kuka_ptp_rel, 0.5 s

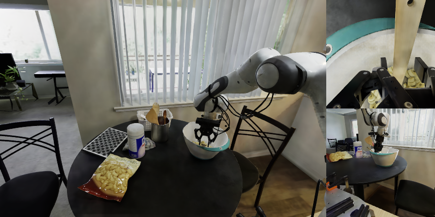R joints 6 34 -5 -103 16 123 28, 584 53 132, -25 17 -95, 59 81 -1, 46. Camera -89 521 736, 87 -26 -42, -28 -96 2

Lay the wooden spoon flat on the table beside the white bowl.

PTP_REL {A1 0.58, A2 -3.71, A3 -0.16, A4 -1.87, A5 -0.42, A6 -1.63, A7 1.13}
GRIP(7.5)
